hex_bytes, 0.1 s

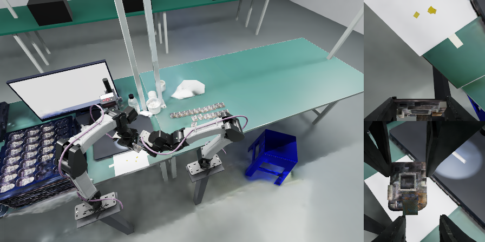R -199 836 491, -77 58 28, 34 0 94, 26. L -264 841 499, 16 98 -7, 34 1 94, 36. Camera 1021, 0 78 62, 100 0 0

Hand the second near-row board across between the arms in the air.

7B68937C07987E0853B1F8777847DB7FC80F7CDAA0
